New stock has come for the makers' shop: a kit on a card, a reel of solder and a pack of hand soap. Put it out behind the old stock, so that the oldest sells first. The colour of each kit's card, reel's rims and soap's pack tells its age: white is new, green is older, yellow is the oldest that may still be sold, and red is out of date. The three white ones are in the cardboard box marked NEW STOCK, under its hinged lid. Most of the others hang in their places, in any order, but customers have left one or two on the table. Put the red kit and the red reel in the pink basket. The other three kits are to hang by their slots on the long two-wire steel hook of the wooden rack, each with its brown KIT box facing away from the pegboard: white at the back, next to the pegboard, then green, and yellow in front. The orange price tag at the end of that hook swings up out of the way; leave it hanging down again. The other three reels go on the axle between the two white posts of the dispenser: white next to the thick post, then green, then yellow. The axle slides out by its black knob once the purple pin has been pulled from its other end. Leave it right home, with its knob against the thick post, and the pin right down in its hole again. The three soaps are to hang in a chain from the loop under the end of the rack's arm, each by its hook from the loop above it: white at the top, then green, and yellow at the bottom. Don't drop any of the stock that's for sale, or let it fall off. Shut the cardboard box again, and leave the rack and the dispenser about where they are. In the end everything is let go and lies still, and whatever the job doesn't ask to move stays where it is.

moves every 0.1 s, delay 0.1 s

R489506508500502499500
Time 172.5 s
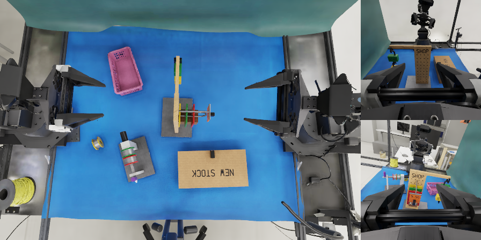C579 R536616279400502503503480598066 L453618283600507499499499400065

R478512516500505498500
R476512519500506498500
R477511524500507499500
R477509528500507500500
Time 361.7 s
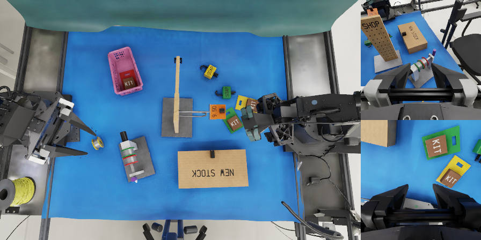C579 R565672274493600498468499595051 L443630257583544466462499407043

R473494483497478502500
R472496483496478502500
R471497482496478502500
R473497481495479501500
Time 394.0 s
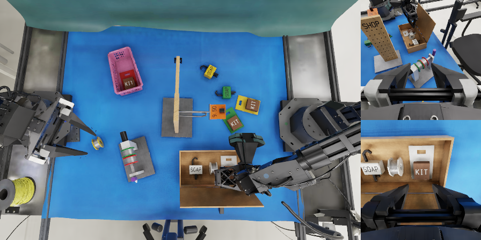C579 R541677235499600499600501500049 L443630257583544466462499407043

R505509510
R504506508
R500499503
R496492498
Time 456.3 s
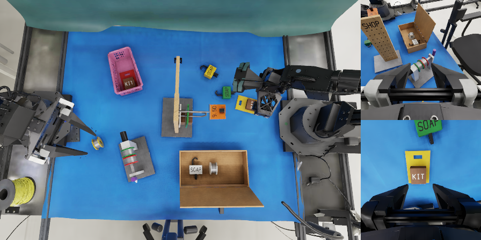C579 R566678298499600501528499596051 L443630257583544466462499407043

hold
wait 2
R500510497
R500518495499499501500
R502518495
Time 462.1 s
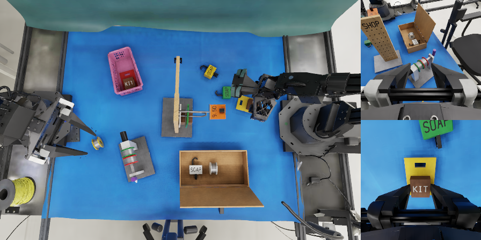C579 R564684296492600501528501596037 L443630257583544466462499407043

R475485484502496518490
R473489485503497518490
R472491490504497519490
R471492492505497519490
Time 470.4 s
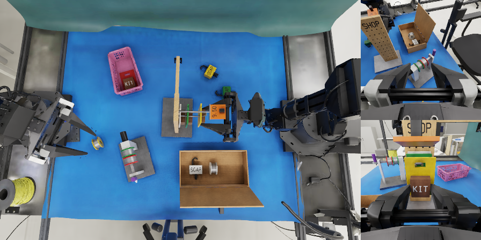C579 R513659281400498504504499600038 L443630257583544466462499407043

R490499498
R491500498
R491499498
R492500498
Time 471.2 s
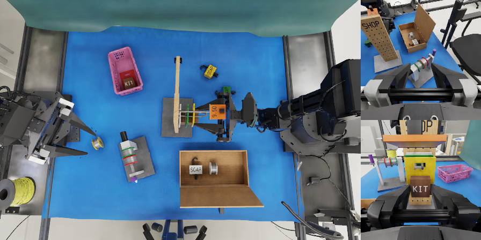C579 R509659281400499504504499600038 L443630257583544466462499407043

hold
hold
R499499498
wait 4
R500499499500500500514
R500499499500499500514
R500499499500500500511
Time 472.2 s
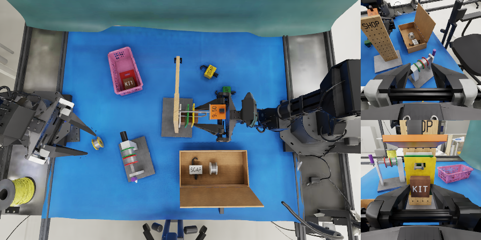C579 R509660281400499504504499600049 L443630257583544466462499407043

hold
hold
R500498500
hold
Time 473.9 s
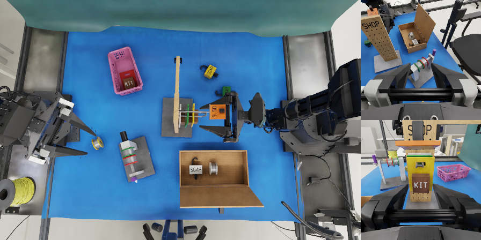C579 R518657280400498505505500600051 L443630257583544466462499407043

R529493489500502493500
R525493487501503491500
R519491492500501490500
R512489501499499490500
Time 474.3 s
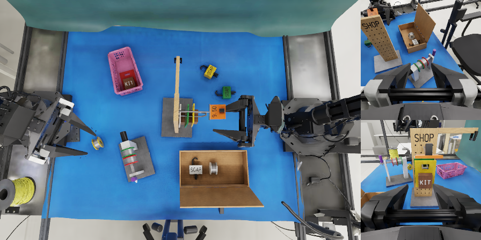C579 R525651275400505505505499600051 L443630257583544466462499407043

R516495513499498488500
R523503515499496487500
R517492513500498490500
R506478510501500494500
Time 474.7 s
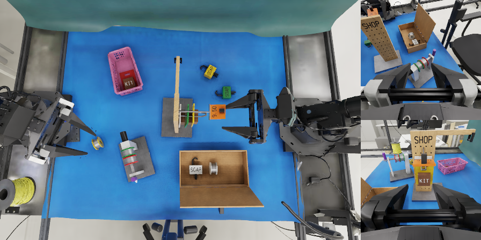C579 R531647279401515503503501600051 L443630257583544466462499407043

R493461503501500500500
R484449501500501504500
R483464501499501503500
R485485500
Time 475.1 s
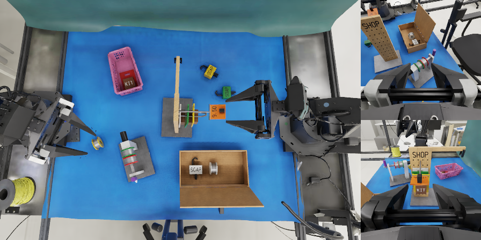C579 R528633280401513503503500600051 L443630257583544466462499407043

R487498501
R487501501
R487501500499501500500
R487501501
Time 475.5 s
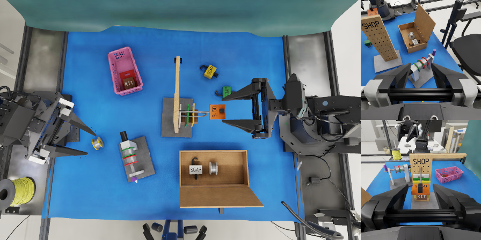C579 R525633280401513503503500600051 L443630257583544466462499407043

R490500500
R493500500
R494501500
R495501500
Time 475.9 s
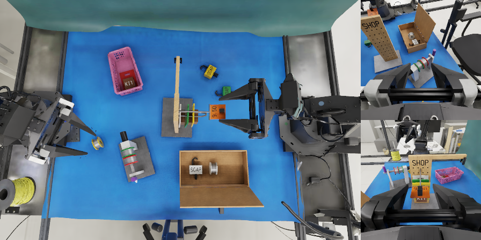C579 R524633280401513504504501600051 L443630257583544466462499407043

R495500500
R495500500
R495500500
R496501501
R496501500
R496501500
R496501500
R496501500
R496501501
R496501500
R496501500
R495501501
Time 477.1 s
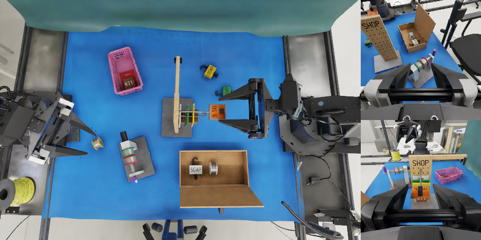C579 R524632280401513504504501600051 L443630257583544466462499407043

R496501501
R496501501
R496501500
R496501501
R496501501
R496501500
R496501500
R496501500
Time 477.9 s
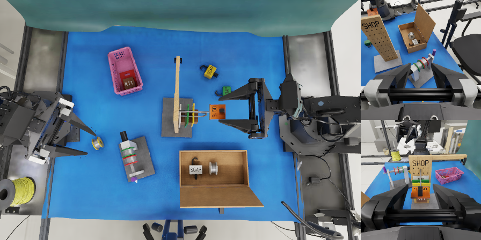C579 R524632280401513504504501600051 L443630257583544466462499407043

R496502500
R496501501
R494507499500500500474
R493514499499500500474
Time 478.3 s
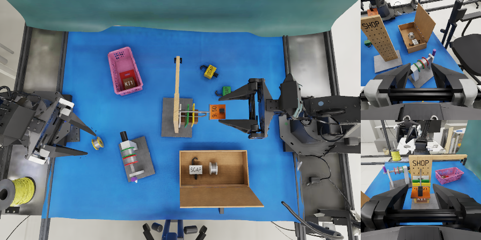C579 R524632280401512504504501600041 L443630257583544466462499407043

R493519499499500500485
R495523499
R496524500
R496525499
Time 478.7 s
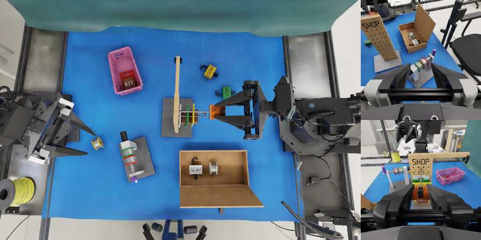C579 R521637279401510504504502600026 L443630257583544466462499407043

R497521500
R498519500
R498518500
R498519500
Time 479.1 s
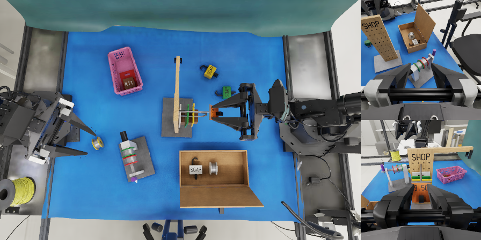C579 R520640279401510504504502600026 L443630257583544466462499407043

R499516500
R499515500
R499515500
R498515500
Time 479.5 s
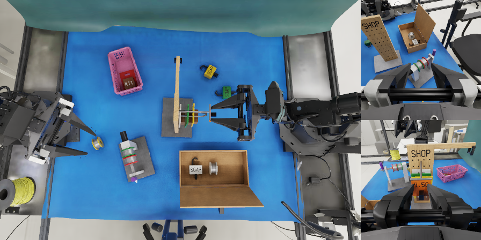C579 R519643279401510503504502600026 L443630257583544466462499407043

R499513500
R500511500
R501510500
R501510500
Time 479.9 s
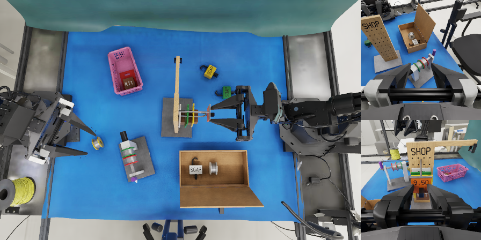C579 R519644279401510503504502600026 L443630257583544466462499407043

R501510500
R502511500
R501509500
R501509500
R502509500
R502509500
R501509500
R501509500
R501509500
R501508500
R502509500
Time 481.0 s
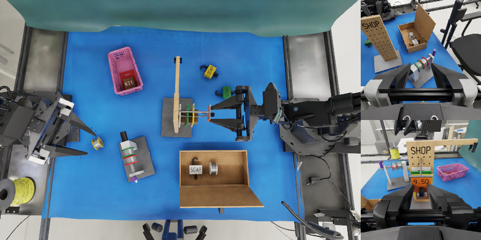C579 R519645279401511503504502600026 L443630257583544466462499407043

R501506500
R501505500
R501505500
R501505500
R501505500
R501505500
R501505500
R501505500
R501504500
R501504500
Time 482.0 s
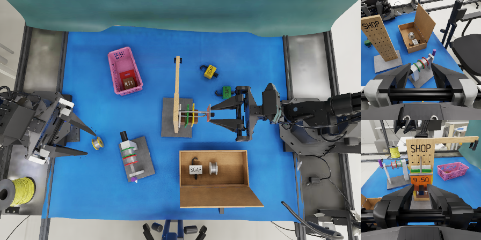C579 R519646279401512503504502600026 L443630257583544466462499407043

R500503500
hold
hold
hold
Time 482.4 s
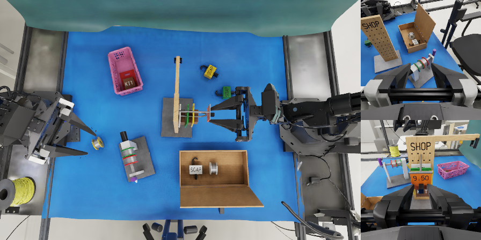C579 R519647279401512503504502600026 L443630257583544466462499407043

hold
R509498500 L500511504500495506517
R518497499 L501522508499491513517
R523493499500500499500 L499530509500490517510
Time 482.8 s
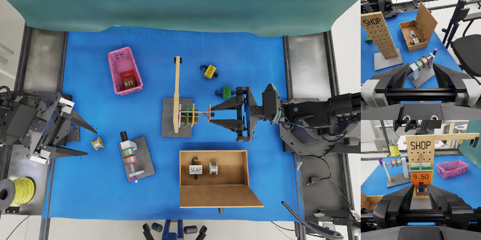C579 R522646279401513504504502600026 L443634259581550469468495406058

R523492499500500497500 L499531511500489518500
R518492498500499494500 L497531510500488518500
R513492498500499492500 L495531508500487517500
R509490497500499490500 L493530505501487517500
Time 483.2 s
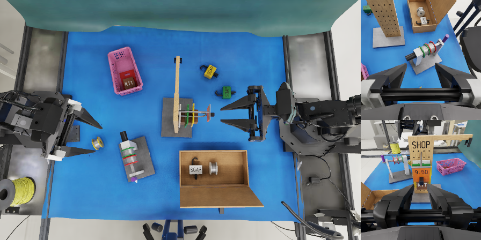C579 R529644279402519503503501600026 L442646262572567481485487402059

R505485497500499490500 L491531504502488517500
R504477498500499492500 L488531503502487516500
R506474499500500492500 L486531502502486516500
R512472500499500492500 L484531500503486515500
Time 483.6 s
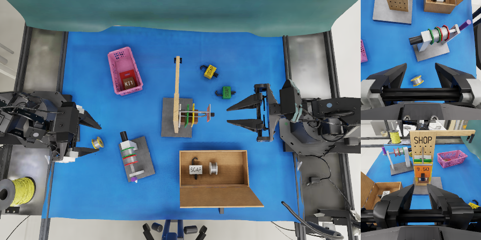C579 R532640278405531502502500600026 L438657263558581492506486401059

R517470500499500491500 L482532500503486515500
R518473500500499492500 L480530498503486513500
R517478500500499494500 L480527498504488512500
R514482501499500496500 L481523499504490510500
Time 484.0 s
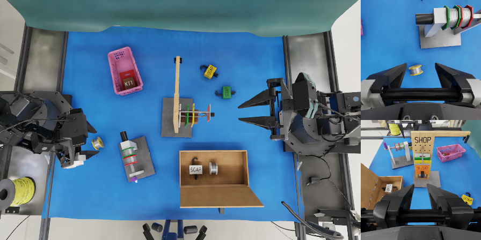C579 R539634278409542501501499600026 L432667261544590503526490404059

R506486502 L488514501503495506500
R501489503 L489511501502495504500
R498491503 L489510502502495504500
R497491503 L488511502503495505500
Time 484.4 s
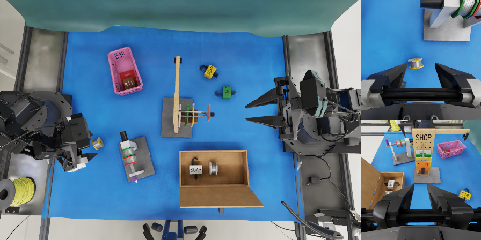C579 R541633278410544501501500600026 L428672260538592507533493406059

R497490502 L489510502503496504500
R497491502 L490509502502496504500
R497490502 L491508502502496503500
R497490501 L491508503502496503500
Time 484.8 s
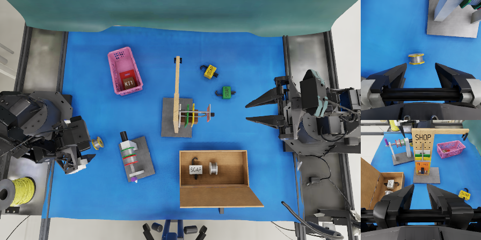C579 R541633278410544501501499600026 L426674260534594510538496408059

R497491502 L491507502502496503500
R497491501 L492506503502498503500
R497491501 L494504504
R497491502 L497502503
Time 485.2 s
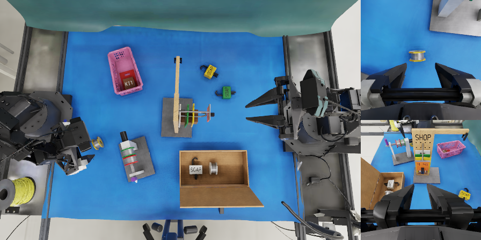C579 R541633278410544502501499600026 L424676259531594511541497409059

R497491501 L497502504
R497491501 L497501503
R497491501 L497501504
R497491501 L497501504
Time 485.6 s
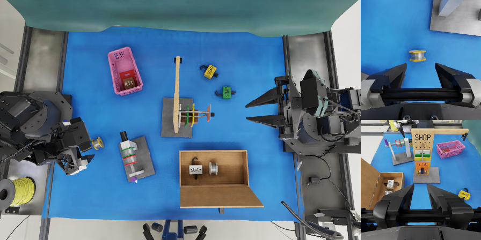C579 R541633278410544502502499600026 L424676259531594512541498409059

R497491501 L497501504
R497491501 L497501504
R497491501 L497501504
R497491501 L497501504
R497491501 L497501504
R497491501 L497501504
R497493501 L498501503
R498494501 L499500502
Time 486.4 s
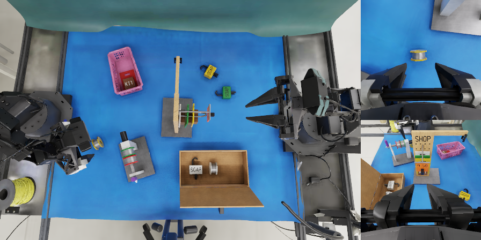C579 R541632278410544502502500600026 L423676260530594513541499409059

R498494501
R498494501
R498494501
R498495501
R498496501
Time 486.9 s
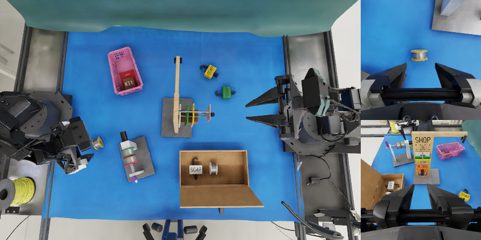C579 R541631278410543502502500600026 L423676260531594513541499409059

R499499501
R499499501
R499499501
hold
hold
R499499501
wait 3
L502507502500499500500
L504514504501497500500
L505518505501497500500
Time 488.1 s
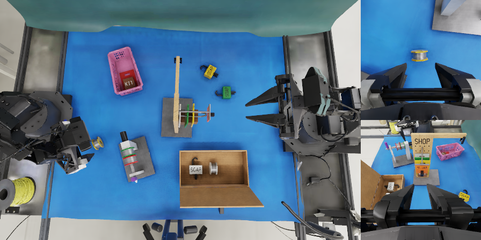C579 R541631278410543502502500600026 L424678261531594513542499409059

L505517505
L503512505
L503510503
L503509503
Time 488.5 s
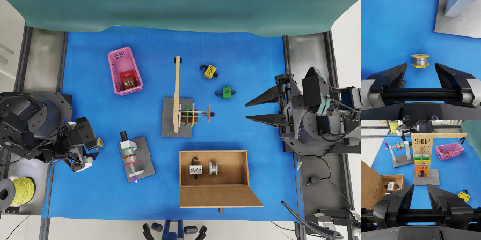C579 R541631278410543502502500600026 L425683262531594514542500409059

L503509503
L502509503
L502509503
L502509503
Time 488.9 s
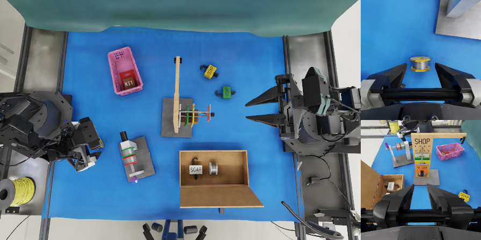C579 R541631278410543502502500600026 L426686262531594514542500409059

L502508503
L501505502
L500502502
hold
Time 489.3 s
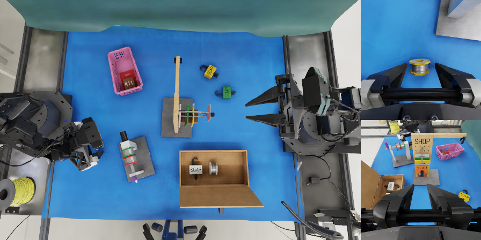C579 R541631278410543502502500600026 L427687262531594514542500409059

L499501502
hold
L499501501499499501492
L500500501499499500492
L500500501500499500484
L500500501500499500484
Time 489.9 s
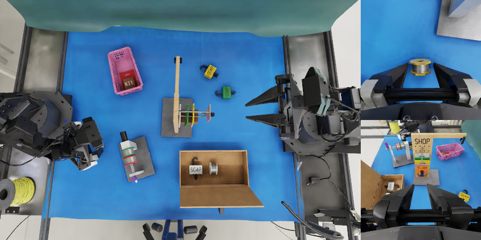C579 R541631278410543502502500600026 L427688263531594514543499410047

L500500501500499500484
L500500501500499500484
L500500501500499500484
L500500501500499500492
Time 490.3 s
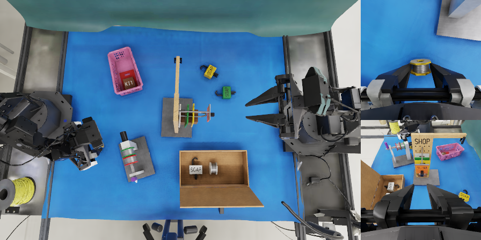C579 R541631278410543502502500600026 L427688263531594514543500410037

L500500501500499500492
L500500501500499500492
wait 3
L504485501499497501490
L508471501498495503490
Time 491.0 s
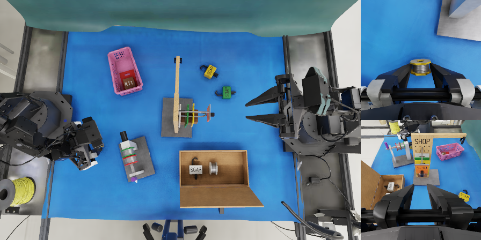C579 R541631278410543502502500600026 L426687263530594515544500410037

L519468509494492503490
L525474517491490504490
L521483515492491502490
L517487520493493501490
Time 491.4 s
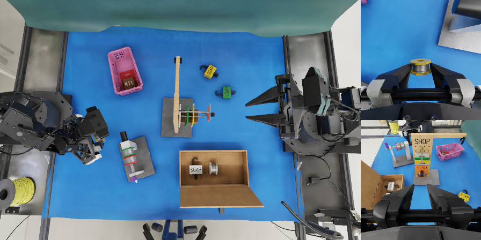C579 R541631278410543502502500600026 L432679269523597511552498415037

L515489525493496501490
L513490524494495500490
L517492525492494501490
L521493526491496503490
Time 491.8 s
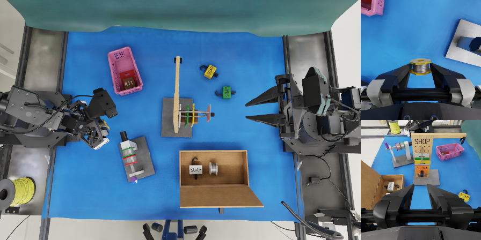C579 R541631278410543502502500600026 L435677277519598505555494417038

L520494523492495502490
L527496517490493504490
L535499511487495506490
L534499510489495505490
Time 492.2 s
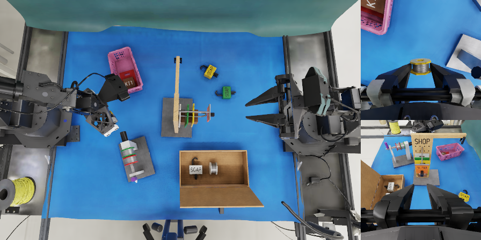C579 R541631278410543502502500600026 L443677284511599495560490421038

L537500510489495504490
L541501507488496503490
L544503508487496503490
L545502511488497501490
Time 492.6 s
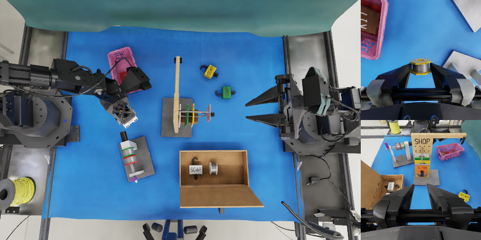C579 R541631278410543502502500600026 L454679287503598482565484426038

L545501513489499500490
L546500516489500499490
L532497511492500498490
L529494517496501495490
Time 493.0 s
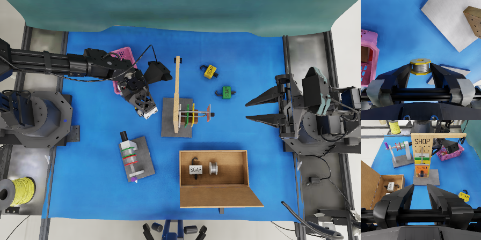C579 R541631278410543502502500600026 L466681292500595470567477429038

L531491523499504492490
L535490530499505491490
L525490522499503493490
L522489525503504492490
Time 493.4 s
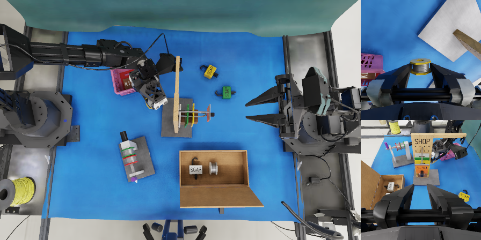C579 R541631278410543502502500600026 L474681299504595468562473426038

L522487530506506490490
L524486536508507488490
L524486541511507487490
L524488542513509487490
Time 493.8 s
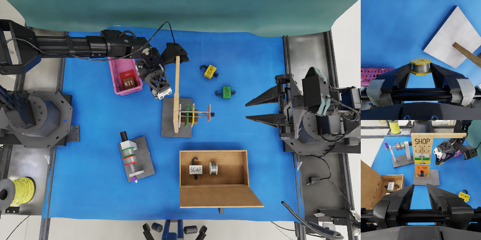C579 R541631278410543502502500600026 L480680310510596475553473420038

L521488532511507489490
L522490532512507489490
L526492535514509488490
L522492527511507490490
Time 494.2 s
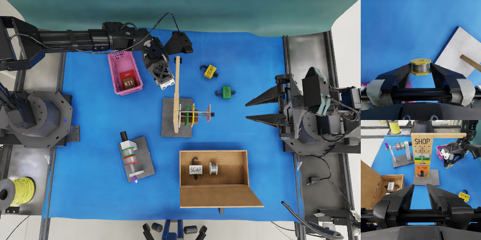C579 R541631278410543502502500600026 L486680321517598486542480411038

L522493526511507491490
L522493524512507491490
L524493523512507491490
L519491516508505493490
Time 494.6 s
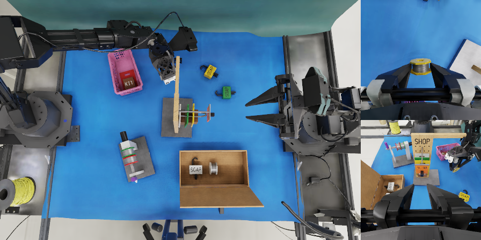C579 R541631278410543502502500600026 L491682328523597496534488407038

L518490514507505493490
L517490513507505493490
L517490513507504493490
L516490511506503494490
